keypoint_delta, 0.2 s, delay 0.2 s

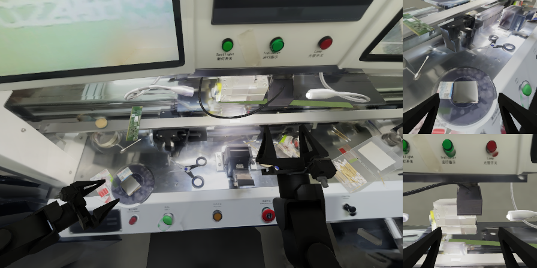R 178 326 197, -3 -24 97, 100 0 3, 73. L -273 542 116, 63 44 64, 71 0 -71, 75. Base. Camera 642, 0 87 50, 100 0 0

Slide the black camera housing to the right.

done
